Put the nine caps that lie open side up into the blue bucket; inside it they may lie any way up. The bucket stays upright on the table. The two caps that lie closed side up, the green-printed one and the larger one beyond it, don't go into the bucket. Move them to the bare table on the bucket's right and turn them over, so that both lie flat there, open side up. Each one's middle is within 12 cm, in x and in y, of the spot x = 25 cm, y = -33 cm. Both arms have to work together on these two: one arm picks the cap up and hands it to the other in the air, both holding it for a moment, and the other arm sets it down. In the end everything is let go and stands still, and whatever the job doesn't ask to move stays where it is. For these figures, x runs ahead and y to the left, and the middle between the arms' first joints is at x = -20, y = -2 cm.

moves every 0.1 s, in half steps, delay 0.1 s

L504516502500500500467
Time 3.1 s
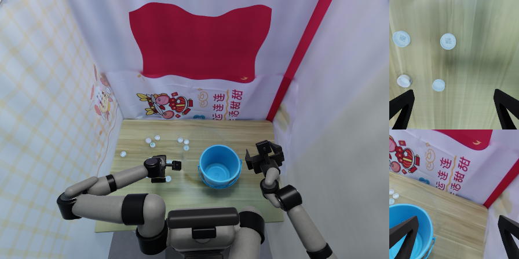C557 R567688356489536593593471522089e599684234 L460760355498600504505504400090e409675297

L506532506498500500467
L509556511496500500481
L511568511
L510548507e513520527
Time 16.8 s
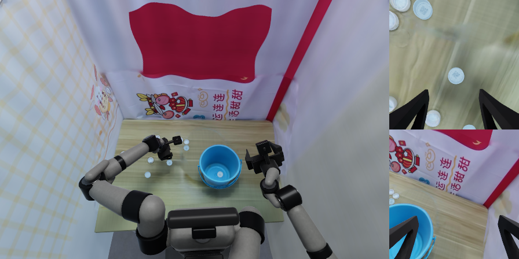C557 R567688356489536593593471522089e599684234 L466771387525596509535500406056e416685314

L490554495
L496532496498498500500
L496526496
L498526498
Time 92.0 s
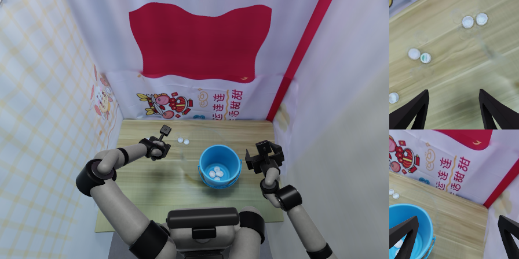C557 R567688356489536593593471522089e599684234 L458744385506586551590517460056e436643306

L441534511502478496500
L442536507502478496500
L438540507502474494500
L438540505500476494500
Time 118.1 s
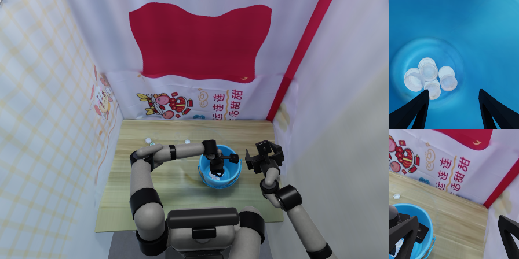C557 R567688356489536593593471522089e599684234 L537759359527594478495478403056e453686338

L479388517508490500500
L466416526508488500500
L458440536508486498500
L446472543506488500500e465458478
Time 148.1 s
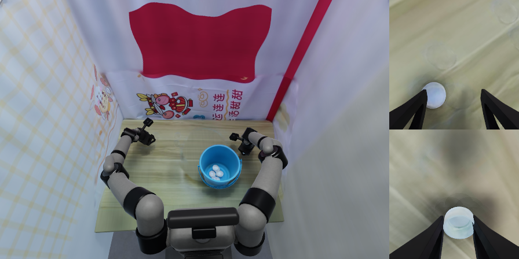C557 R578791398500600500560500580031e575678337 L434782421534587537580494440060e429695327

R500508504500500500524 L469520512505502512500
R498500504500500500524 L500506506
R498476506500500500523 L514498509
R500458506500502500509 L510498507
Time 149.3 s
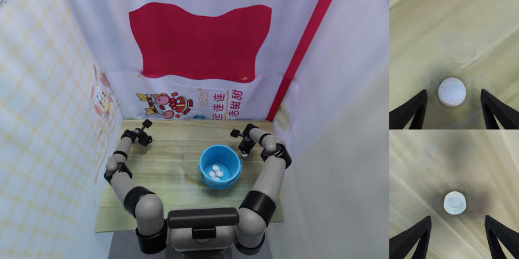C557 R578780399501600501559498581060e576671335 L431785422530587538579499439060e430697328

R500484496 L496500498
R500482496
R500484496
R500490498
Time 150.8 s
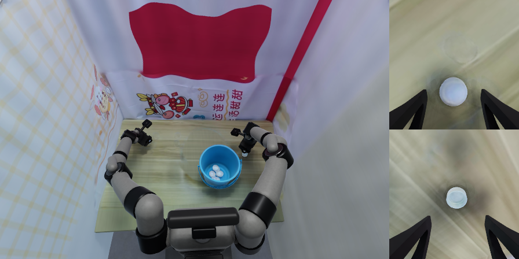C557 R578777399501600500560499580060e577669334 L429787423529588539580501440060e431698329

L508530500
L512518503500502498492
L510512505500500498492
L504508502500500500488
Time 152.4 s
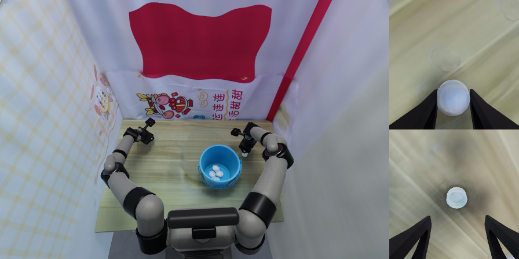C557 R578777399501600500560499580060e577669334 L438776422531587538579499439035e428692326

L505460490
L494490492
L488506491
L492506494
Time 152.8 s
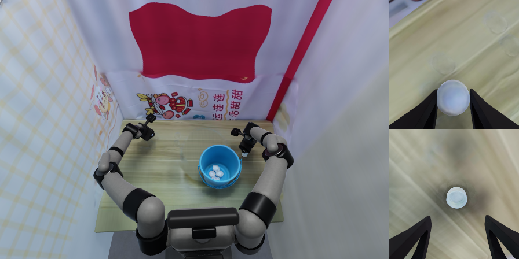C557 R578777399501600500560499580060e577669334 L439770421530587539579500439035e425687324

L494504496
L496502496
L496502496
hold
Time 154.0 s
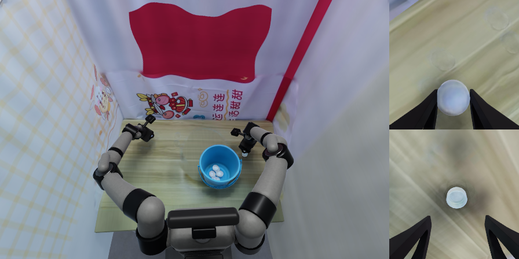C557 R578777399501600500560499580060e577669334 L439771419531588536581496441035e425687324

L552510457468486458490e506506506
L573502450461484448490e508508508
L595486449460484436490e509510511
L613460454458482426490e511510511
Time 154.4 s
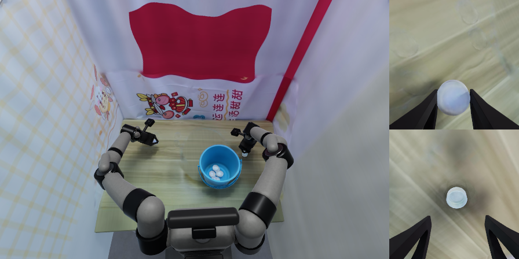C557 R578777399501600500560499580060e577669334 L451773407558579519578453458035e426688325

L614434460459482418490e511510511
L610408472461482414490e511510511
L597388485463484412490e511512511
L578374498469486414490e511512511
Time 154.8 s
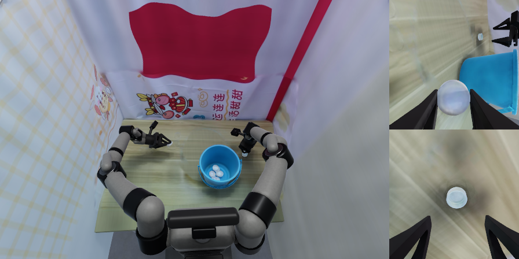C557 R578777399501600500560499580060e577669334 L473756400592537510538408488035e427690326

L558370507475486418490e512510509
L535376514478486425490e510508507
L517392519483488437490e510508507
L505418516489492453490e508506506
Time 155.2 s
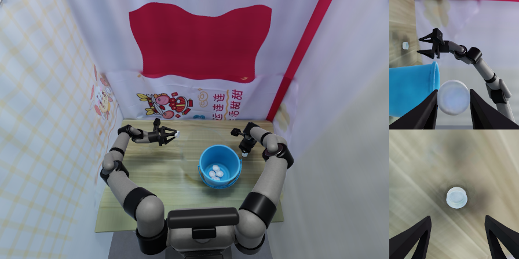C557 R578777399501600500560499580060e577669334 L481732401598488518487401507035e429691328

L501450512496496472490e506504504
L502476508499498486490e504502502
L502492504
L502496504
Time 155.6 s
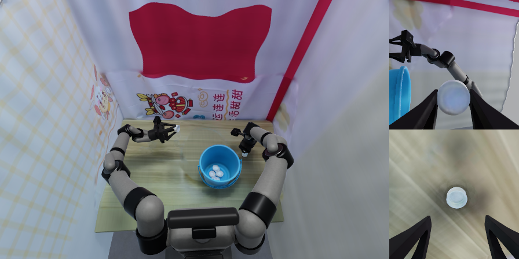C557 R578777399501600500560499580060e577669334 L481726402595478520475404509035e430692328

L502494504
L502492504
L502494502
L502496502
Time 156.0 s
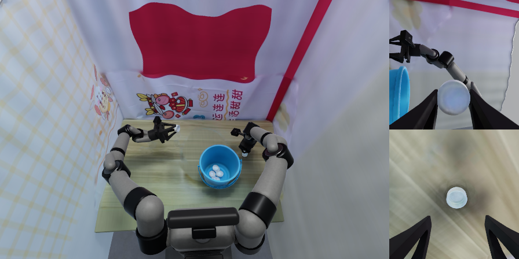C557 R578777399501600500560499580060e577669334 L481726402595477520474404509035e430692328

L502496502
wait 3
R485488509502498506500
R471476518505496510500
R448456533513494521500
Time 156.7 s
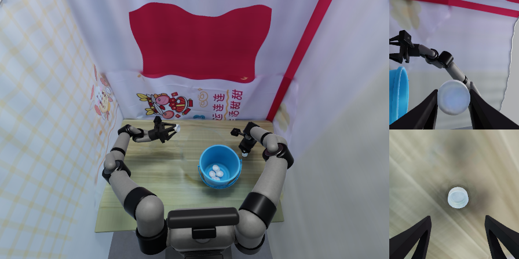C557 R577776399499600500559501581060e577668333 L482725402595476520474404509035e430692328

R427442544516492531500
R417434545518492533500
R413432543518494531500
R406432539518492533500
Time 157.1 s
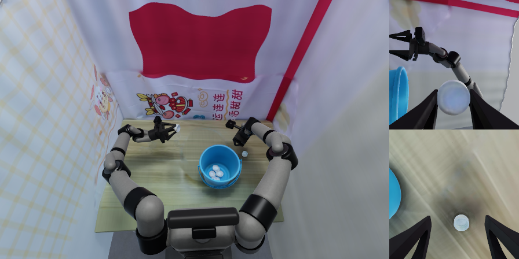C557 R560764407477597511555504584060e579664331 L482725403595476520474404509035e430692328

R404430537518492533500
R408430529516492533500
R406432525516492533500
R403434519518492533500
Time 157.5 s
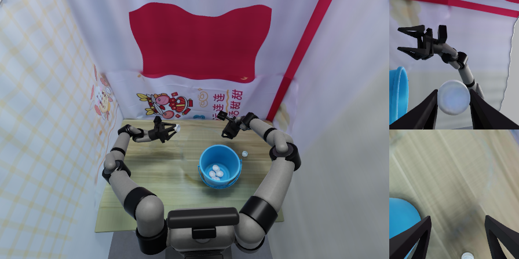C557 R540750413453586520548506587060e580661330 L482725403595476520474404509035e430692328

R403436515518492531500
R419448510516494529500
R432454506515496527500
R450468501511498521500
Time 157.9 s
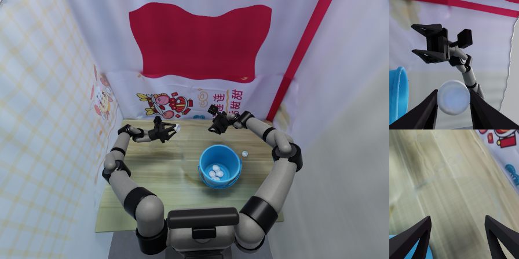C557 R522738415435572525542506591060e581660329 L482725403595476520474404509035e430692328

R446472497511496521500
R438470493513496523500
R442470491511496523500
R445472487511496523500
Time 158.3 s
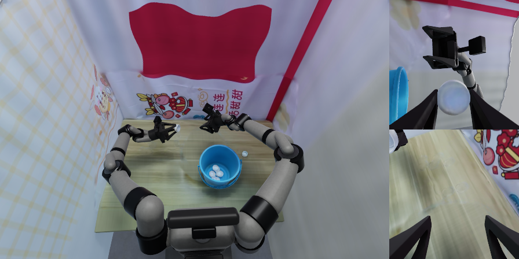C557 R510732413424560527537504593060e583661329 L482725403595476520474404509035e430692328

R445472483513496525500
R445478479511496523500
R447480477509496521500
R451480477509498521500
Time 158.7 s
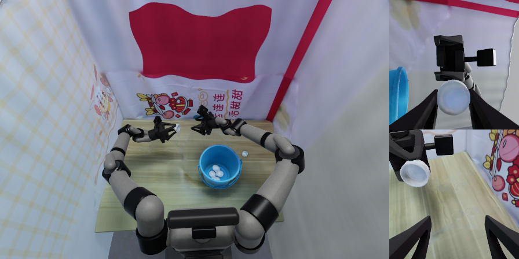C557 R499727409415545528533502594060e584663329 L482725403595476520474404509035e430692328

R457482478509498519500
R469488482507498514500
R477494485505498510500
R481496485504500506500
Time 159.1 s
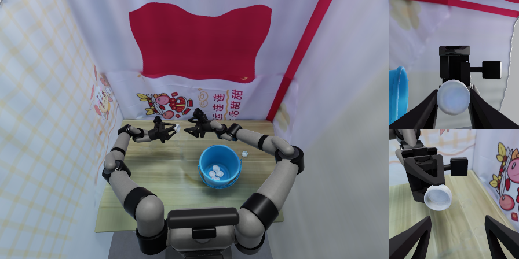C557 R492723404410534529531501595060e584665329 L482725403595476520474404509035e430692328

R483496485504500506500
R487496489504500504500
R490502491502500504500
R490500491
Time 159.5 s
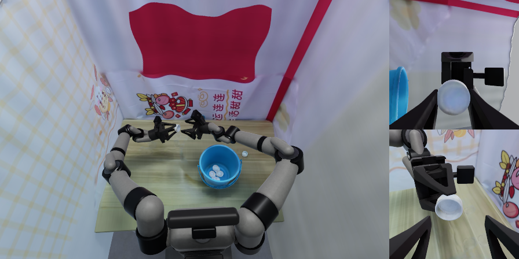C557 R489722402409531529530501595060e584666330 L482725403595476520474404509035e430692328

R489500489504500504500
R489500489
R492502494
R496502498
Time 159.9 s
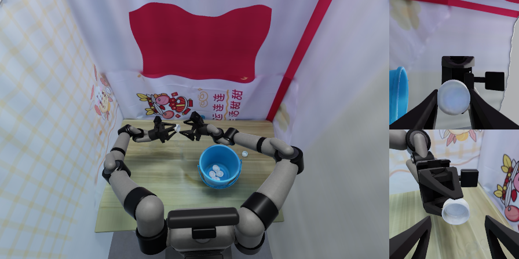C557 R487722400409529529530500595060e584666330 L482725403595476520474404509035e430692328

hold
hold
hold
hold
hold
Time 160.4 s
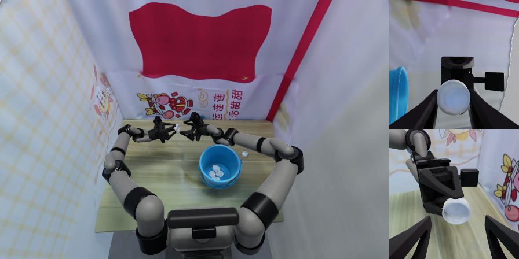C557 R487722400409529530531500595060e584667330 L482725403595476520474404509035e430692328

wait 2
R490508501
R484514503
R484512501
R490508507500500500495
R491506512500500500495
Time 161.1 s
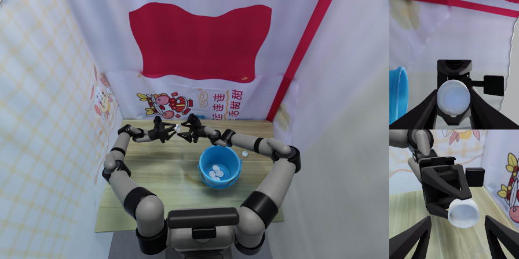C557 R484724400408529528530500595058e583668331 L482725403595476520474404509035e430692328

R489506511
R487504509
R487504509
R487504509
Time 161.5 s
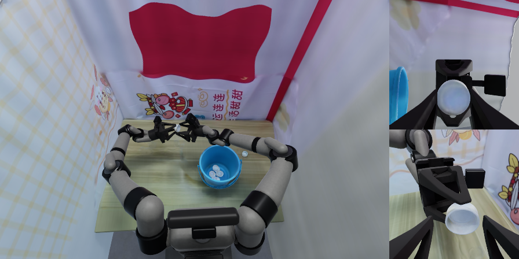C557 R481725401408528528529501596055e581670333 L482725403595476520474404509035e430692328

R494504508
R500504506500502498465
R504504508500502498465
R502502504500500498480
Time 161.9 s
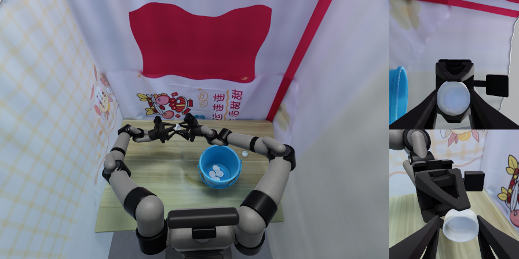C557 R480725402409528530531500595035e580670334 L482725402595476520474404510035e430692328

R500504500500498498486
R500502502500498498486
R500502500500500498486
hold
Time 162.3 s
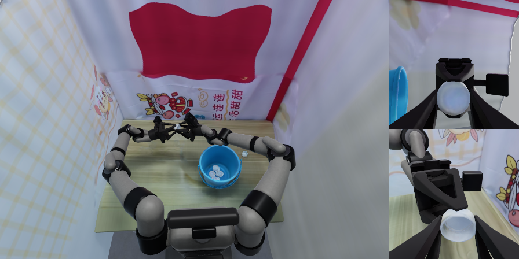C557 R480725402409528529531500595035e580670334 L482725403595476520474404509035e430692328

hold
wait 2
L500502500500500500522
L498502500500500500522
R518494495 L486504505502500500517
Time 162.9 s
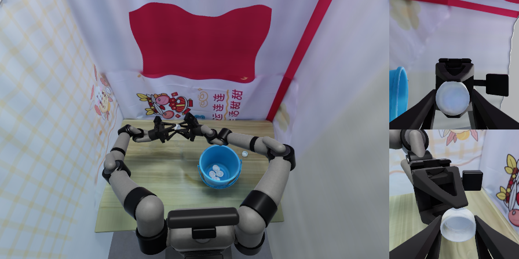C557 R480725402409528529531500595035e581670333 L482725403595476520474404509054e430693329

R537488490 L473508509
R562496495496502494490 L471518508501500510500
R576502508495504488490 L476526507503502518500
R554500509495504490490 L486512505503502512500
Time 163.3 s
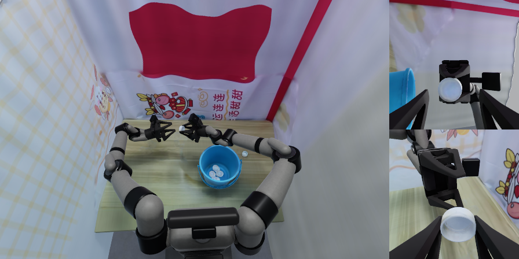C557 R490726401410534529531500595035e584667330 L475728405597483519482402506056e431694330

R552506509491506485490 L490508503503502514500
R560514507487508477490 L492510502505502520500
R551506511491506481490 L490506503505500516500
R553504513491506481490 L490506505507502518500
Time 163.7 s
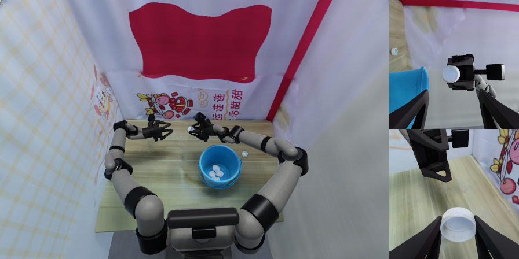C557 R500729402417547529534503594035e586662326 L474729406598491518491400502056e431692330

R563514514487508475490 L486516503509502527500
R551510513491508481490 L490512501507502520500
R555506515491508481490 L488504503507502518500
R563516512485508475490 L486512503507502522500
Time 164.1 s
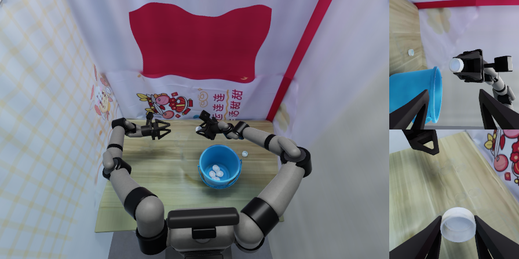C557 R510733403427562527538505592035e586658324 L472731407599504517504400498056e431689330

R551510513491508481490 L488514501505500520500
R545508511491506481490 L486518503505500518500e506480502
R554520507487506475490 L480524505507502520500e510482505
R545514511491506481490 L484516505505502514500
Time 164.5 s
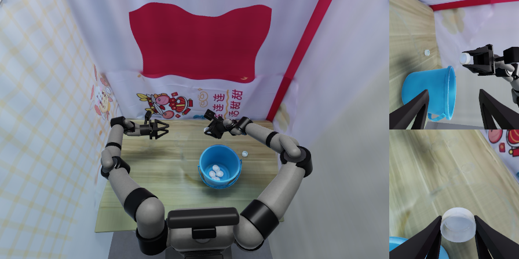C557 R522738405440576524544506589035e584655324 L467737407597519517521402494056e431687330

R546512509491504479490
R556520505487504473490 L506498502
R544514506491506479490
R544514506491506481490
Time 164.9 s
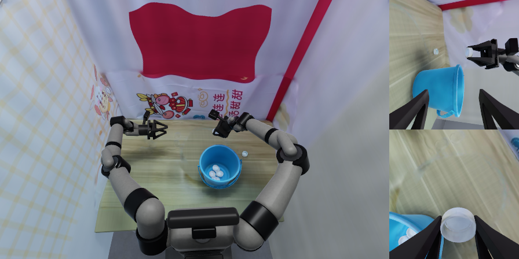C557 R533742406455587520549505587035e581654325 L467737407596521517522403493056e431686330

R554522505487506475490
R546516507491504479490
R542516504491504481490
R552522503487506475490
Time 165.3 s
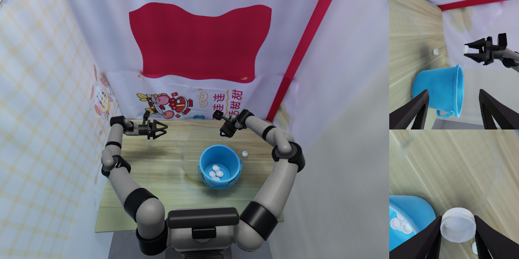C557 R542746406468594515552505585035e578654327 L467737407596521516522403493056e431686330

R546518505491504479490
R542520502489504481490
R550528499485506475490
R542522500491504479490 Le506490502
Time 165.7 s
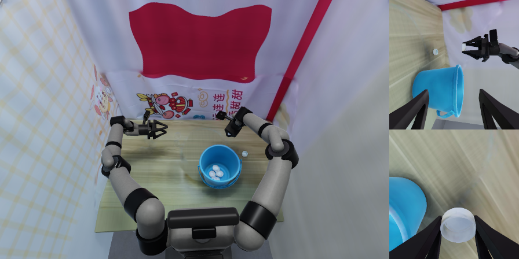C557 R554749407486599508557501582035e573655330 L467737407596521516522403493056e432686330

R538528496491504483490 Le506490502
R552532495487506481490
R550530497489506481490 L504500498
R544536492494502492490
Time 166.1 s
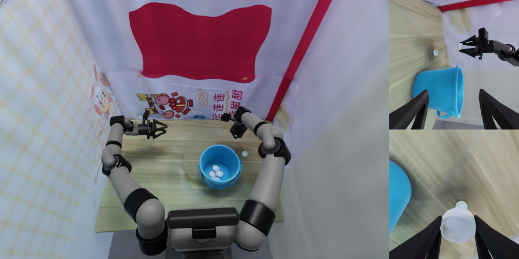C557 R564755407500600502560499580035e570658333 L467736408596520517522403492056e432685331

R544538492
R555538491
R567538488
R563540485
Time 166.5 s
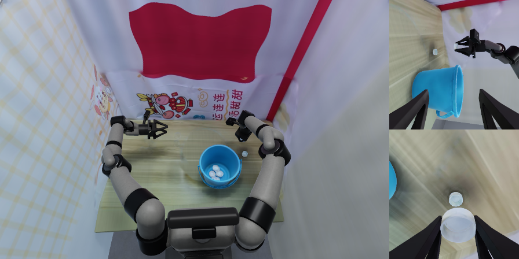C557 R573762405501600500559499581035e573662333 L467737407597520516522403493056e432685331

R555538485
R555542481
R555546479
R549544477
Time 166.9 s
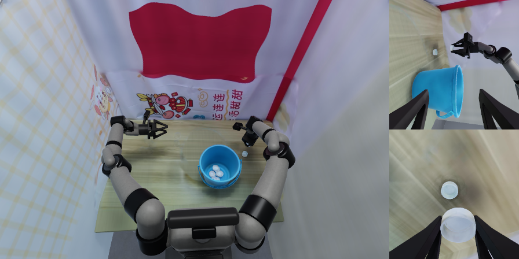C557 R582770401500600500559500581035e577666333 L467737407597520517522403493056e432685331

R544548468
R536550466
R532548464
R521552453
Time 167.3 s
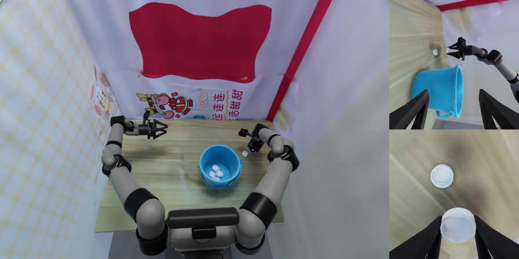C557 R590779395501600500560499580035e582669331 L467737407597520517522403493056e432685331

R511552451 Le506492502
R504536464 Le506490502
R499530476 L502494500
R497528486 L504494500
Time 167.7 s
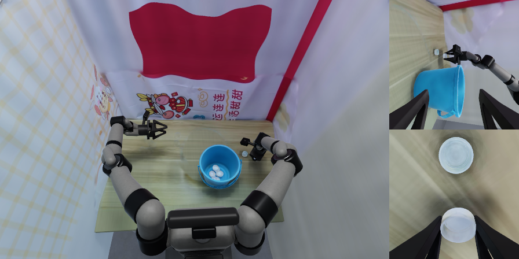C557 R592787388502600499559500580035e584672330 L467737407596521517522403493056e433684331

R495528490
R496528492
R496518498500502502520
R500504502500502500520
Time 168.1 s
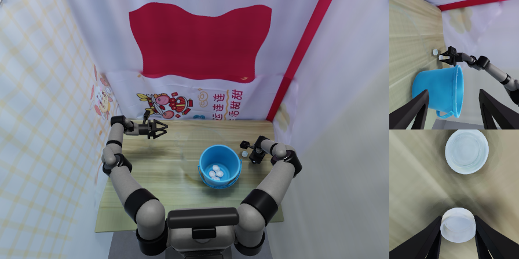C557 R592792386501600499560500580038e585674330 L467737407596521517522403493056e433684331

R496478506502500502522
R496460506502500502509
R498450506
R504454504
